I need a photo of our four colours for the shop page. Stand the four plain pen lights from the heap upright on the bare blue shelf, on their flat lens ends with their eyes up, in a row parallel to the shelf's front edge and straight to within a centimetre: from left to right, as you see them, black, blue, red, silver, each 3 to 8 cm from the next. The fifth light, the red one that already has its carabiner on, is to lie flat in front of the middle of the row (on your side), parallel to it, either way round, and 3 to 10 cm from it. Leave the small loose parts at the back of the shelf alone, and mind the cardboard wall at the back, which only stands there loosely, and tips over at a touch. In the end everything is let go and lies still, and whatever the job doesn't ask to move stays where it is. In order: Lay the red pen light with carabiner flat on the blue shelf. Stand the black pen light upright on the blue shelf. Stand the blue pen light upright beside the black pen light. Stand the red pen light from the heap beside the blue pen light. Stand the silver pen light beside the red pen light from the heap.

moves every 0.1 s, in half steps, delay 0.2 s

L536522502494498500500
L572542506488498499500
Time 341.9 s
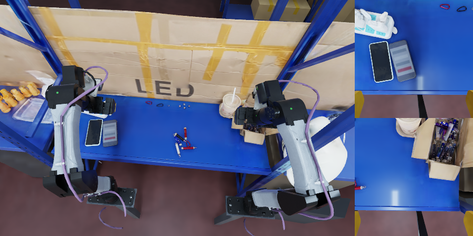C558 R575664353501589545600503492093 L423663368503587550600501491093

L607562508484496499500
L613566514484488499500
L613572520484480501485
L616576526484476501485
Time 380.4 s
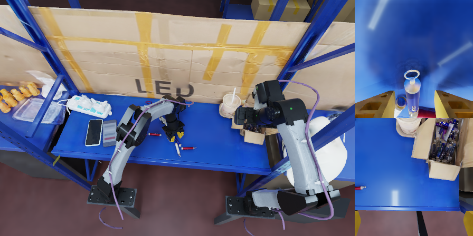C558 R575664353501589545600503492093 L502739369517594470585501553033

L500498502500500500488
L500498502500500500490
L502498502500500500490
L500498502500500500490
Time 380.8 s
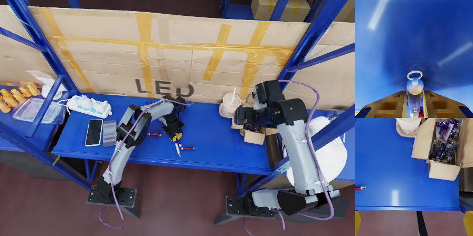C558 R575664353501589545600503492093 L501739369517594470585501553011

L500498502
L500498502
L500478502504502500490
L500458502508504500490
L498440502512506497490
L498420506520508497490
L489406511534514494490
L479398515546520494490
L461406518562526495490
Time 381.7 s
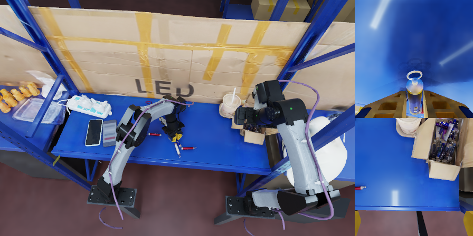C558 R575664353501589545600503492093 L501736367516594470585502552011

L456424530576530496490
L452436547588532497490
L455436564598534499490
L456436580604532500490
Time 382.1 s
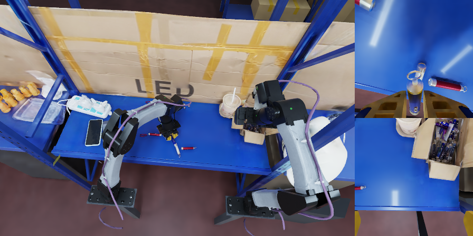C558 R575664353501589545600503492093 L494725364515598486591492541011

L457432588608528502490
L457428598610524506490
L457422604613520510490
L456418612615514514490
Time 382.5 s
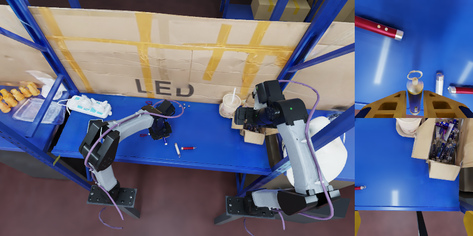C558 R575664353501589545600503492093 L484722366513597519596483522011

L452414617615508516490
L447410625615498518490
L443402631617492520490
L439400633615484518490
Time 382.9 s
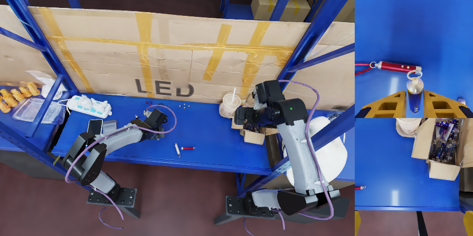C558 R575664353501589545600503492093 L476721372509584553599487504011

L435396632611478516490
L444406619601476513490
L451424603587476509490
L466440576570478502490
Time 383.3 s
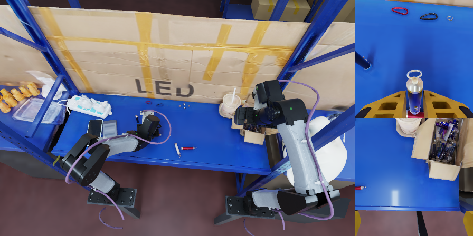C558 R575664353501589545600503492093 L467721385500559580600500501011

L475444557560482495490
L482448543550484491490
L482454535544486490490
L482454529537486488490
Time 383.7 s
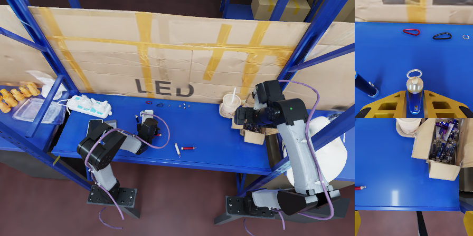C558 R575664353501589545600503492093 L464725392494544590600506504011

L481454525533486488490
L481450523532486490490
L481454523530486490490
L479458519528486493490
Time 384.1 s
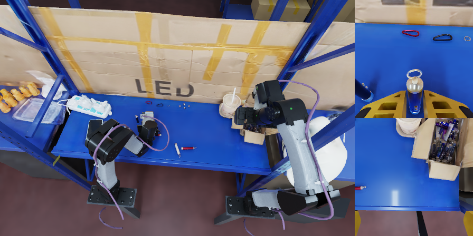C558 R575664353501589545600503492093 L464728394494539592600505505011

L479464517526488493490
L481474513520490495490
L482482507516490495490
L486488501508492498490
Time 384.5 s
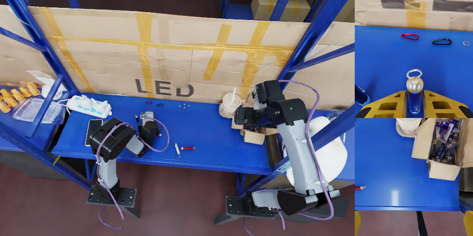C558 R575664353501589545600503492093 L464728395494536593600503506011

L488494497504494500490
L488494497502494500490
L486494497502494500490
L484494497502494500490
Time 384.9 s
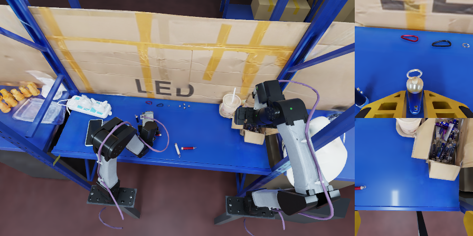C558 R575664353501589545600503492093 L464728395494535594600502506011

L486494497502494500490
L486494497502494500490
L486494497502494500490
L486494497502494500490
L486494497502494500490
L486494497502494500490
L488494497502494500490
L488494497
L488494497
L488494497
L488494497
L490494497
L490494497
L490494499
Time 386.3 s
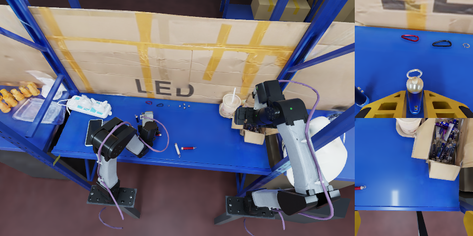C558 R575664353501589545600503492093 L464728395494535593600501506011

L492494498
L492494500
L492494500
L494494500
L494494500
L492494500
L492494500
L494494500
L494494500
L496482504508498498490
L499468510512498495490
L501462512514498493540
L501456514516496493540
L503454514518498491530
L505448518520498491500
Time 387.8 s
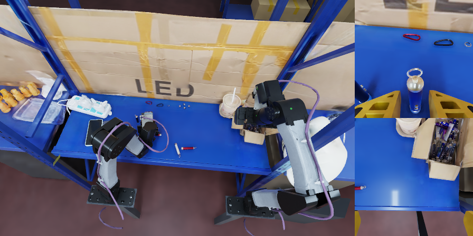C558 R575664353501589545600503492093 L464728394493535593600502507035

L508420500518502493500
L513390481518506493500
L526384467510514499500
L540400462502522508500
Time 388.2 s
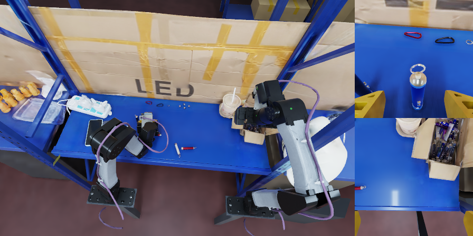C558 R575664353501589545600503492093 L463727393493536593600502507052

L556444459485532523500
L566474458474540533500
L584480465466550538500
L599472471466556538500
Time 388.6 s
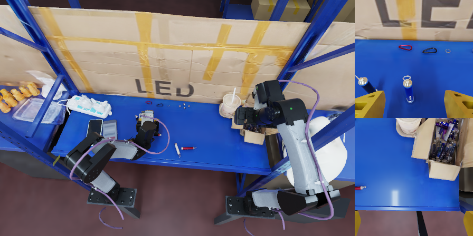C558 R575664353501589545600503492093 L467714387499535594600504499052

L605470470464560540492
L604474464464564540492
L600480461462564540489
L598490459460564542493
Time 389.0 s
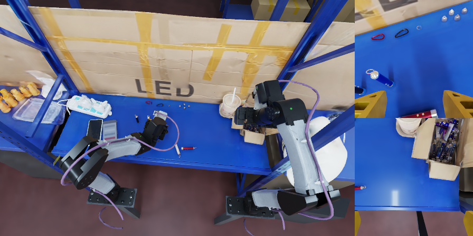C558 R575664353501589545600503492093 L480714380513557581592523469047

L598500455458564544490
L598502451456566544494
L593504447454566544500
L587510445452566547500
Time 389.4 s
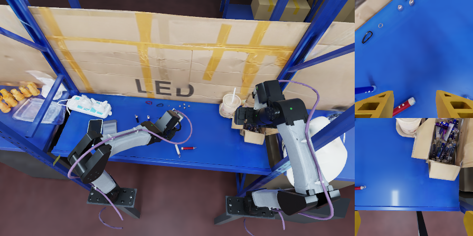C558 R575664353501589545600503492093 L494712374519576562573532439034

L581516442450566547500
L575520438449566549500
L567522436448562547500
L559522437450558545500
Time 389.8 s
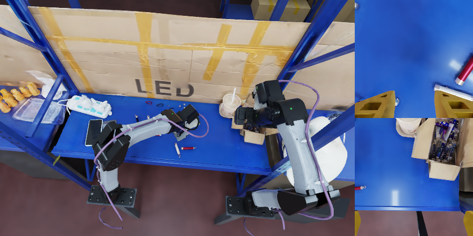C558 R575664353501589545600503492093 L509714368513592538544529415033

L537534440454548540500
L521542445460540536500
L504546456467528528500
L500544468477520517500
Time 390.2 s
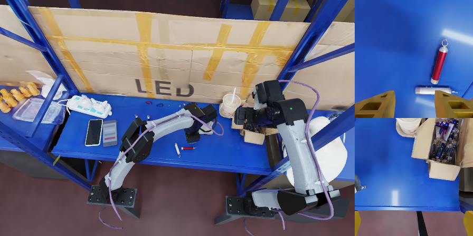C558 R575664353501589545600503492093 L519719362499599516516516403033

L503538478484512509500
L509534487488510503500
L511528489492508500500
L513524489492506500500
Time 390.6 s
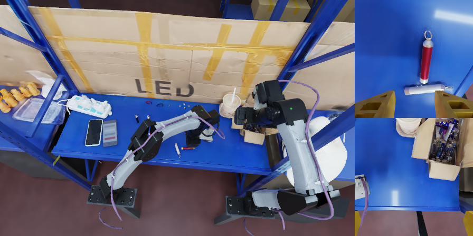C558 R575664353501589545600503492093 L517725358488599506507507401033

L514518491494506498500
L514516491494506498500
L514514491494506496500
L514514491494506496500
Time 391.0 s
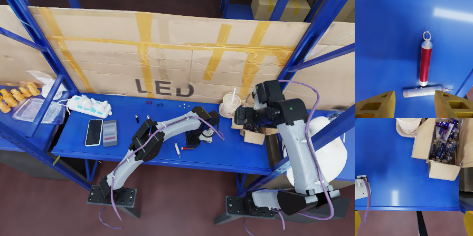C558 R575664353501589545600503492093 L517727358487599505507506400033

L514514491494506496500
L516514491494506496500
L516512491494506496500
L514512493496504498500
L514512495
L514510495
L514508497
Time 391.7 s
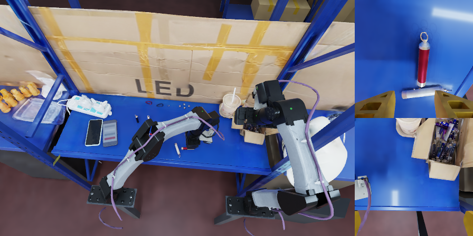C558 R575664353501589545600503492093 L517728357487599504506505400033

L514506497
L512506497
L514506497
L514506497
L512506497
L512506497
L514506497
L514506497
L512506497
L526518493494506496500
L537532488492508498500
L539542486492508498500
L531544484492508500500
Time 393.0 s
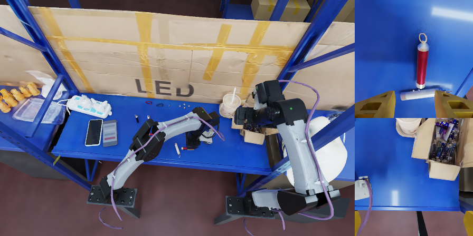C558 R575664353501589545600503492093 L518729357487599504506504400033

L519536489494504498500
L518530497496504496500
L518530501498502494500
L518534503500502494500
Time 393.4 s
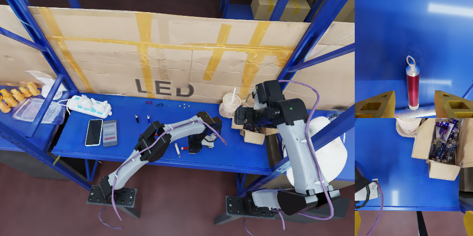C558 R575664353501589545600503492093 L520735355484599500503501400033

L518538503500502494500
L518538503500502494500
L510526503500500498500
L500516502500498502500
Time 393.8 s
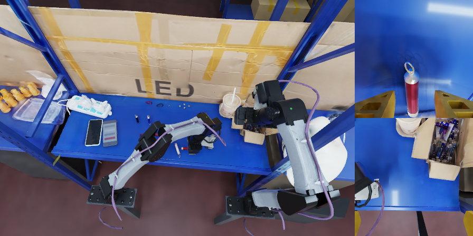C558 R575664353501589545600503492093 L520738354483599500503501400033

L502512502
L502510504
L502510504
L502510504
L502510502
L502510502
L502510504
L502508504
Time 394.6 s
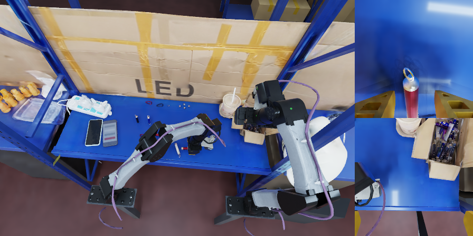C558 R575664353501589545600503492093 L519739354483599500503500400033

L502508504
L504506504
L504506504
L504506504
L504506504
L504504504
L504502504
L504504504
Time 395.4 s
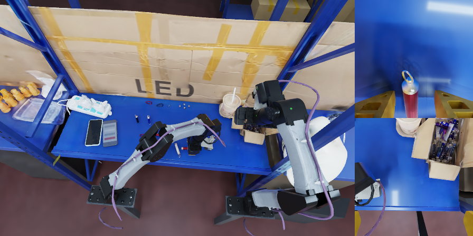C558 R575664353501589545600503492093 L519740354482598499503500400033

L504504504
L504502504
L504502504
L502502502500500500467
L500500500500500500467
L500500500500500500487
L500500500500500500489
L500500500500500500489
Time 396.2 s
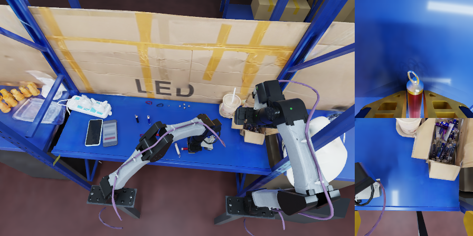C558 R575664353501589545600503492093 L519740354482598500503500400011

L500500500500500500489
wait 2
L500478500502498498490
L502456500506496496490
L498436500512494493490
L494418502515490489490
L484402507529484480490
L479394515541480472490
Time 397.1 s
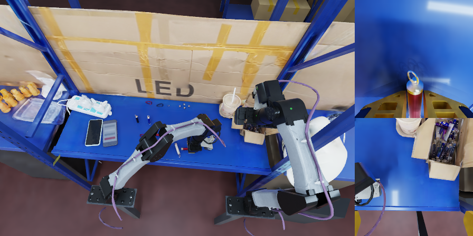C558 R575664353501589545600503492093 L519739354482598500505500400011

L476400529556470461490
L482410547569464450490
L485420563577456444490
L488424575581452440490
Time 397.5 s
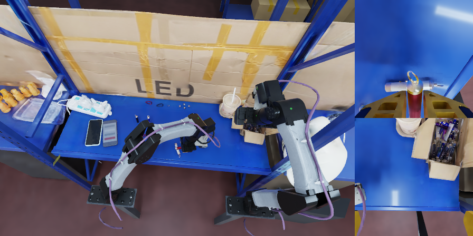C558 R575664353501589545600503492093 L510729352487599510515512402011

L493424587583450434490
L491420591584448431490
L489416599584444427490
L486410607584442425490
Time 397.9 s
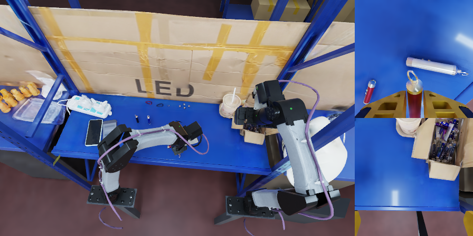C558 R575664353501589545600503492093 L500725355498593538536536414011

L484408611584440421490
L480406611584440421490
L476402611584440417490
L474398612584442415490
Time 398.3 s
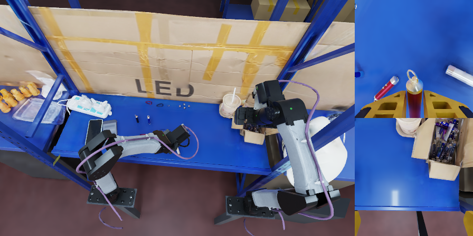C558 R575664353501589545600503492093 L493723364505577564563547438011

L468394614584442413490
L466390614585442411490
L464398612583444411490
L459414604580446416490
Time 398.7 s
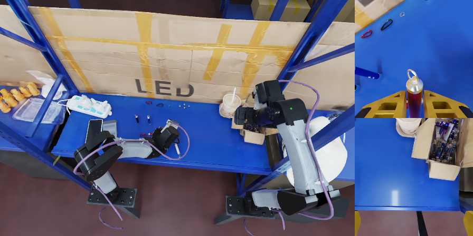C558 R575664353501589545600503492093 L485721377504554584587540470011

L462430586572454424490
L466436572568460430490
L477448551557472443490
L484462535546478454490
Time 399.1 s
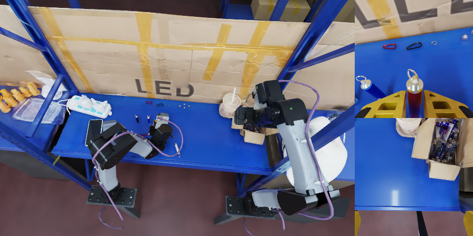C558 R575664353501589545600503492093 L479721390495532595598520499011

L489468523538484464490
L491476517532488470490
L491472515529490474490
L493466512527490477490
